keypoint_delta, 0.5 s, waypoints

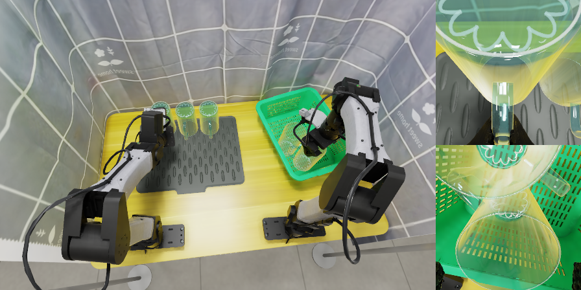R 326 683 345, 1 100 -2, 82 1 57, 94. L -200 736 430, -7 72 70, 100 1 9, 10. Camera 839, 0 89 45, 100 0 0

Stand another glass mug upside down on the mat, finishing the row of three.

R500540503497502503503498509 L501513501488498502508498502
